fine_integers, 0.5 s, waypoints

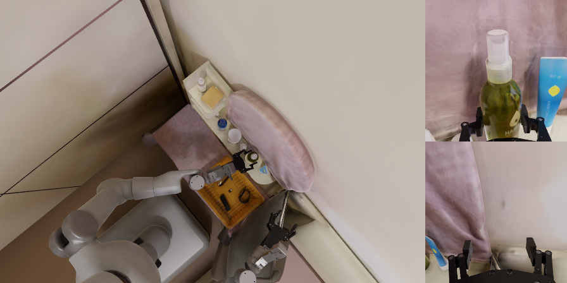R 565 -220 327, 95 16 -26, 16 -99 -2, 71. L 634 34 170, 95 -26 -18, -26 -97 0, 47. Camera 463 77 1577, 7 8 -99, 77 -64 0
56523,-22043,32682,-23976,-1672,-18427,7060,63379,3360,17016,22735,-3046,18947,4678

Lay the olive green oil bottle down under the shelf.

56523,-22043,32682,-23976,-1672,-18427,7060,59027,4389,19016,22687,-2957,18915,236
